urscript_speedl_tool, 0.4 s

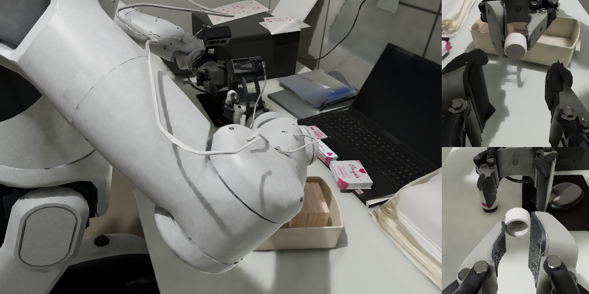R 31 379 734, -33 6 94, 94 2 33, 18. L 10 381 784, 36 0 -93, -93 0 -36, 44. Camera 551, 0 58 82, 100 0 0

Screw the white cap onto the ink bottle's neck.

speedl(in_tool([0.005, 0.001, -0.008, 0.06, 0.10, -0.06]), a=5) # right
rq_move(255) # right
speedl(in_tool([0.000, -0.003, 0.011, 0.00, -0.01, 0.00]), a=5) # left
rq_move(164) # left
